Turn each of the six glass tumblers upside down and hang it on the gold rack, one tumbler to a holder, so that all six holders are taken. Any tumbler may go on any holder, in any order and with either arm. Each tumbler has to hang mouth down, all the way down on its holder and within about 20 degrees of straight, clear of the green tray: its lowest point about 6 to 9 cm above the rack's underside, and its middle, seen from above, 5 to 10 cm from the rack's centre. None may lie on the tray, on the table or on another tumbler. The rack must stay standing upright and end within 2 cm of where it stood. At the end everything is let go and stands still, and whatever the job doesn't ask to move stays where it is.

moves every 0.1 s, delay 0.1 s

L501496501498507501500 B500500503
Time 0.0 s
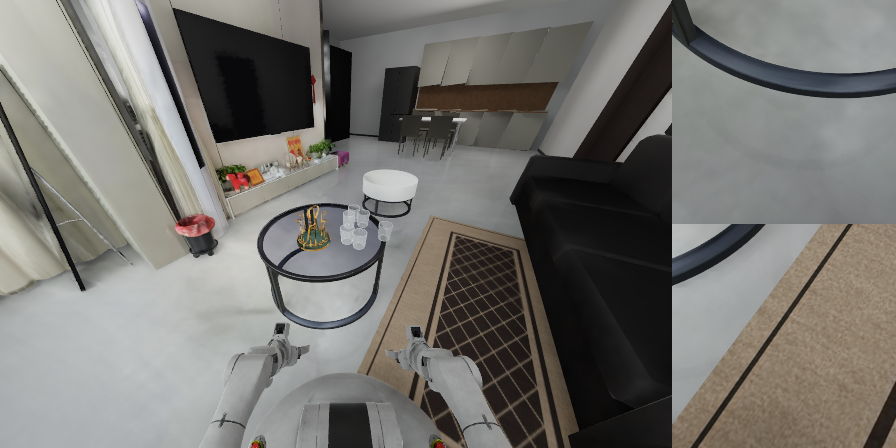C533 R567718342502589546600499498119e553612227 L454717346503587550600497499119e439612228 E500533

L503491503496514502500
L500485507495522504500
L498481509494527505500
L492479511493528506500
L491478513493528506500
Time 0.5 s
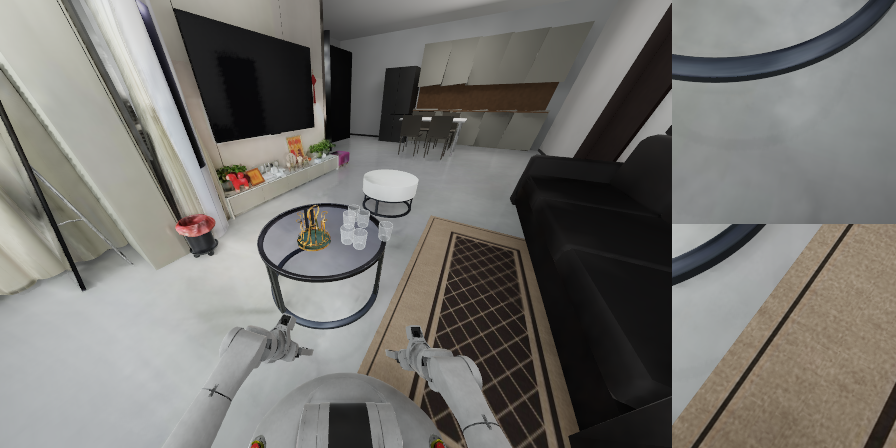C533 R567718342502589546600499498119e553612227 L460712346517591537594497465119e424607241 E500533

L490479513494527506500
L490479514494527506500
L491478516494526506500
L491475521496525505500
L491477523498522504500
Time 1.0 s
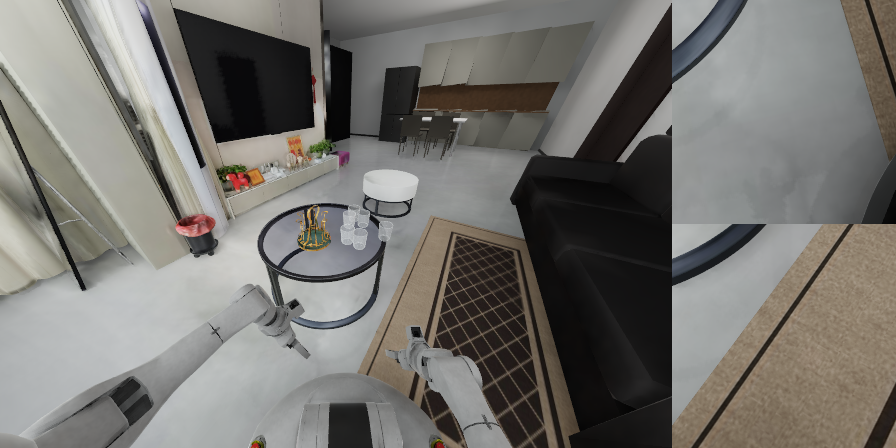C533 R567718342502589546600499498119e553612227 L463705347523597512564494424119e408591269 E500533

L494480520498519503500
L496486516499510502500
L496491514501503501500
L498497505
L499499502
